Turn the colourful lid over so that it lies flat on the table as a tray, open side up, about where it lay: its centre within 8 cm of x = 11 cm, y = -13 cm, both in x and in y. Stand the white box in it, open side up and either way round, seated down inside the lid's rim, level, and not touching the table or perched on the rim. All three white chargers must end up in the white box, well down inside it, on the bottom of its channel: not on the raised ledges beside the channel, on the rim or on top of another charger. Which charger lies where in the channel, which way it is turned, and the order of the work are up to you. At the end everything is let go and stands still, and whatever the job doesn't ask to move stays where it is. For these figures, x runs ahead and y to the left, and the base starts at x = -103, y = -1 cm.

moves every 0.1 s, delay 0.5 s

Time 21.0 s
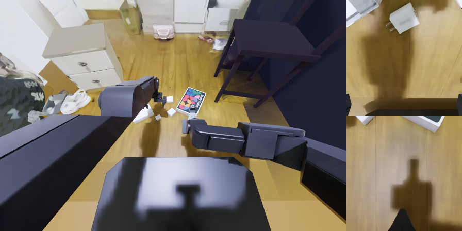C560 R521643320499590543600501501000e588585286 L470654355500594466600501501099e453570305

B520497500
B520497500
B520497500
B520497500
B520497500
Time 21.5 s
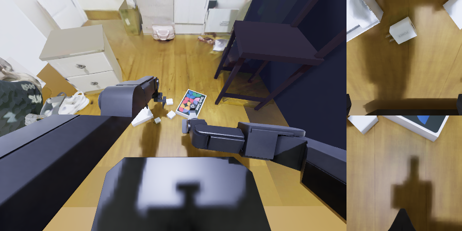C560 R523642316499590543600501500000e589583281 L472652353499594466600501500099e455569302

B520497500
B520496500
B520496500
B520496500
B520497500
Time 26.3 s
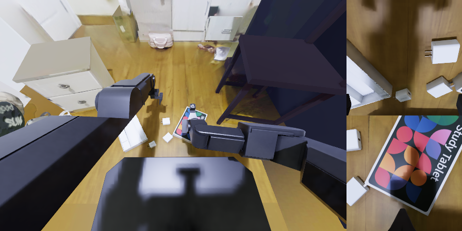C560 R523642313499590543600501501000e589583279 L461650357492597479600508500099e451569297

L490491514514518510500e474506490
L502499503511520507500e474506489
L511507492507522506500e475506488
L518516480504524505500e476506487
L526525466501525503500e477506486
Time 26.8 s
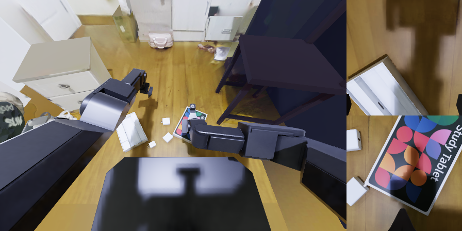C560 R523642313499590543600501501000e589583279 L445644370478597507597522492099e439571294

L528533452497525502500e477506485
L527539438494525501500e478506485
L525542428491523499500e479505486
L520542420488521498500e480505486
L515540415487519498500e483505486
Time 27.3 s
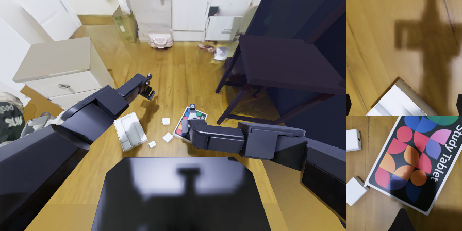C560 R523642313499590543600501501000e589583279 L450646368478593529587532464099e428572289

L510536414486517498500e484504487
L506531416486515498500e486504488
L502524424487511498500e488503489
L499518436489508498500e489503491
L497513451492506499500e491502493
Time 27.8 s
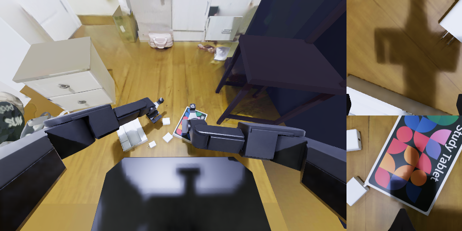C560 R523642313499590543600501501000e589583279 L464663337491597523568523430099e419574283

L496508469495504500500e494501495
L496504484497502500500e496501497
L496503493
L495503495
L494503495
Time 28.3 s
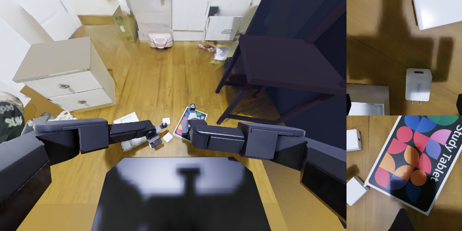C560 R523642313499590543600501501000e589583279 L468675303499600504553504415099e414576279

L494503495
L494503495
L496503496
L498503496
L500502498
hold
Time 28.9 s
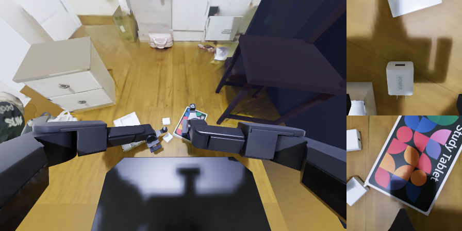C560 R523642313499590543600501501000e589583279 L468675299500600502550502414099e413576278

hold
hold
L500504501500499500468
L499506502500499500468
L499511504500499500480
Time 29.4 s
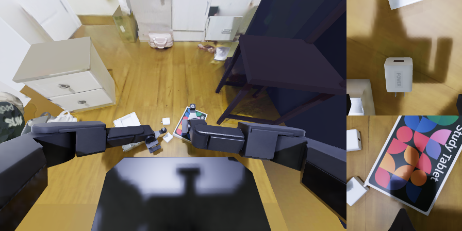C560 R523642313499590543600501501000e589583279 L467676297499600501551501414099e413576277

L498516507
L499518507
L504518505
L505517502
L503516502
L502512502
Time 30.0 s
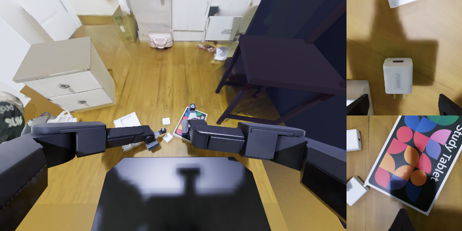C560 R523642313499590543600501501000e589583279 L466678298500600501551500414065e413576277

L504510503
L504510503
L505511502
L505509502
L504508502
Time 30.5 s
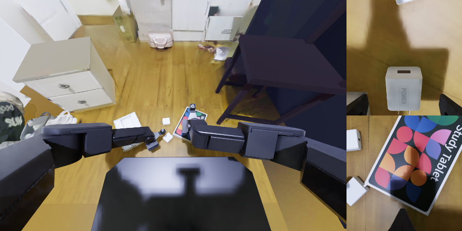C560 R523642313499590543600501501000e589583279 L465684298500600500552500414066e417579277

L504508503
L504507502
L505505501
L506503501
L506502502
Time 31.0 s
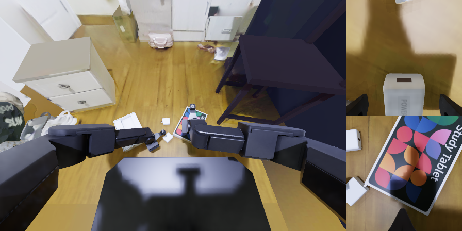C560 R523642313499590543600501501000e589583279 L465688299500600500552500414066e419580277

L506502502
L505502501
L501502501
L499502501
hold
